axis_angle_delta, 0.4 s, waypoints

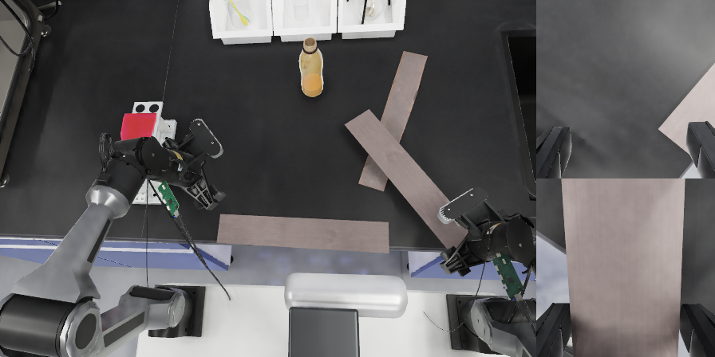R 131 -267 62, 15 11 -98, 57 -82 -1, 64. L 247 225 117, 19 -22 -96, -79 -61 -2, 70. Camera -20 -9 834, 34 14 -93, 4 -99 -14

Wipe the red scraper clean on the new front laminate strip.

right position: 0.0 0.0 0.0; gripper: 2.4
left position: 3.1 11.2 3.6; rotation: -0.22 -0.32 0.92 36.1; gripper: 6.1
